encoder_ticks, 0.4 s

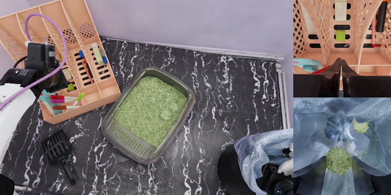R joints -17 67 49 -49 -4 -4, 225 -366 121, 41 -6 -91, -20 -98 -2, 48. L joints 3 113 94 -43 -15 -24, 460 360 121, 44 27 -85, 52 -86 0, 0. Camera 229 2 775, 33 5 -94, 15 -99 0
1857,2805,2604,1495,2002,2003,48,2085,3332,3123,1556,1883,1772,0

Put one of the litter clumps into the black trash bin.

1863,2889,2507,1625,1979,2005,10,2085,3332,3123,1556,1883,1772,0
